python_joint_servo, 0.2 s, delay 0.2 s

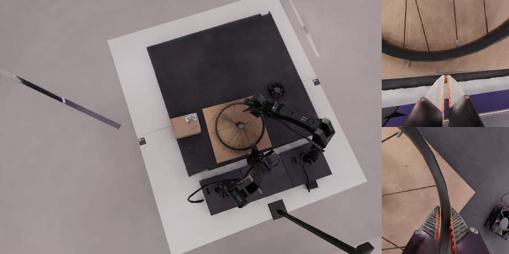R joints 36 116 86 -40 12 -12, 412 -66 105, 40 1 -92, 60 -75 26, 14. L joints -72 88 39 -28 -19 -65, 133 38 46, 36 -11 -93, -11 -99 7, 5. Camera 196 416 1303, 18 -6 -98, -33 -94 0
right.servo_j([0.635, 2.023, 1.507, -0.705, 0.208, -0.206])
right.gripper.move(0.014)
left.servo_j([-1.256, 1.536, 0.687, -0.495, -0.325, -1.143])
left.gripper.move(0.005)

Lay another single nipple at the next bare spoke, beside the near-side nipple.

right.servo_j([0.636, 2.027, 1.517, -0.708, 0.203, -0.206])
right.gripper.move(0.009)
left.servo_j([-1.303, 1.561, 0.679, -0.445, -0.419, -1.248])
left.gripper.move(0.000)
